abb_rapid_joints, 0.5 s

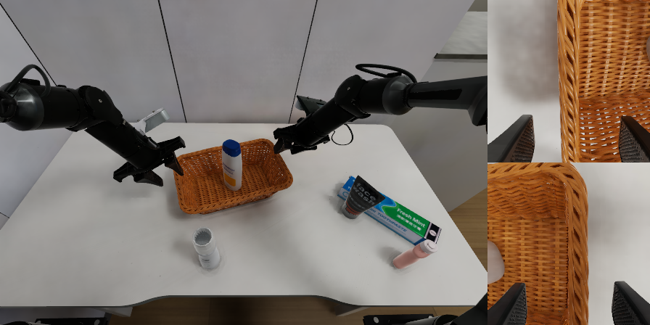R joints 13 112 -74 33 40 -24, 410 -129 129, 23 44 -87, 28 -89 -37, 49. L joints -14 101 -60 -26 47 -15, 319 164 132, 9 -35 -93, 29 -89 36, 49. Camera 0 -4 552, 65 -2 -76, -1 -100 1
T_ROB_R: MoveAbsJ [12.5,112.3,-74.3,32.5,39.7,-23.6], vmax, fine, tool0;
T_ROB_R: g_MoveTo 49.0;
T_ROB_L: MoveAbsJ [-14.2,100.5,-59.7,-26.3,47.1,-14.6], vmax, fine, tool0;
T_ROB_L: g_MoveTo 49.5;

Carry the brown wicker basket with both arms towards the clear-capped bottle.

T_ROB_R: MoveAbsJ [12.2,111.3,-74.9,30.5,41.8,-21.8], vmax, fine, tool0;
T_ROB_R: g_MoveTo 50.4;
T_ROB_L: MoveAbsJ [-13.8,99.6,-61.3,-24.6,49.8,-16.3], vmax, fine, tool0;
T_ROB_L: g_MoveTo 49.7;
